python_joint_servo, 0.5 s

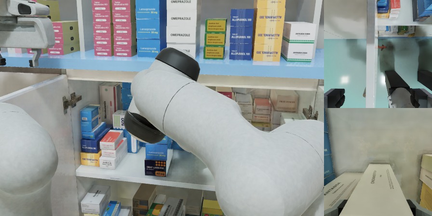R joints 58 76 -61 -90 5 210 103, 785 32 215, 97 9 -24, 9 -100 0, 55. L joints -42 -73 41 -140 41 76 29, 266 386 436, -1 0 -100, 0 -100 0, 78. Camera -450 -141 563, 93 20 -29, 21 -98 0
right.servo_j([1.013, 1.332, -1.066, -1.568, 0.094, 3.674, 1.800])
right.gripper.move(0.055)
left.servo_j([-0.728, -1.282, 0.721, -2.449, 0.710, 1.323, 0.510])
left.gripper.move(0.078)

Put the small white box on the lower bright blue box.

right.servo_j([1.251, 1.259, -1.103, -1.888, 0.172, 3.727, 1.779])
right.gripper.move(0.052)
